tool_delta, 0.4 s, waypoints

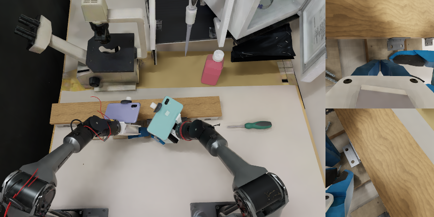R -16 948 282, -52 81 28, 48 0 88, 9. L -58 947 287, 58 77 27, 80 -59 -5, 1. Camera 973, 1 92 38, 100 -1 0

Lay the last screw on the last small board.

R493507479497495496500 L506511473506503502502
